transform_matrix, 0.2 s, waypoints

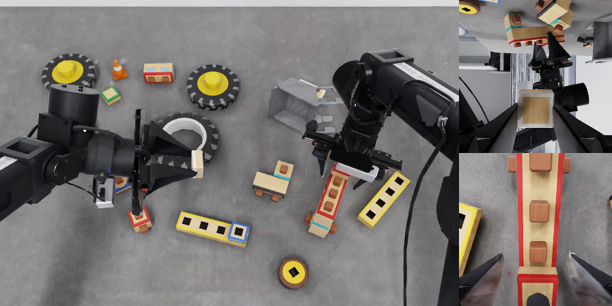R 349 -205 42, -23 9 -97, 40 92 -1, 58. L 297 60 182, 10 -93 -35, 99 11 -1, 31. Camera -3 2 716, 51 0 -86, 1 -100 1
right matrix: -0.886 0.401 -0.233 0.349 0.391 0.916 0.090 -0.205 0.250 -0.012 -0.968 0.042; gripper: 0.058
left matrix: -0.046 0.994 0.098 0.297 0.348 0.108 -0.931 0.060 -0.936 -0.009 -0.351 0.182; gripper: 0.031

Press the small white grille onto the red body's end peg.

right matrix: -0.885 0.408 -0.226 0.347 0.398 0.913 0.091 -0.204 0.243 -0.010 -0.970 0.037
left matrix: -0.046 0.994 0.098 0.297 0.348 0.108 -0.931 0.060 -0.937 -0.009 -0.350 0.182; gripper: 0.000
